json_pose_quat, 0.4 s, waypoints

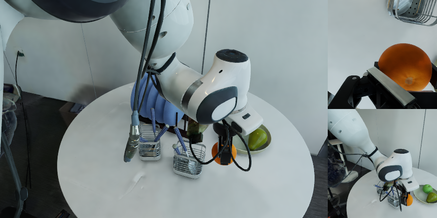R 563 -207 148, 13 -6 -99, 96 25 11, 71. Camera 10 -251 710, 73 33 -60, 41 -91 0
{"arm": {"position": [0.563, -0.207, 0.148], "rotation": [0.068, 0.614, 0.786, 0.017], "gripper": 0.071}}

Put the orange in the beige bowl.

{"arm": {"position": [0.731, -0.226, 0.117], "rotation": [0.106, 0.481, 0.870, 0.021], "gripper": 0.031}}
